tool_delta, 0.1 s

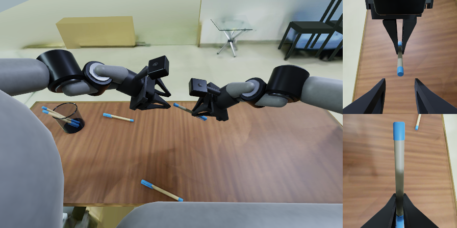R 75 376 373, -64 74 20, 1 -26 97, 8. L -14 310 356, 77 62 15, -2 27 -96, 36. Base. Camera 538, 0 72 70, 100 0 0

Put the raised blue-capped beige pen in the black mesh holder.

R500500500500500500492 L500500503501500499501 B500500500
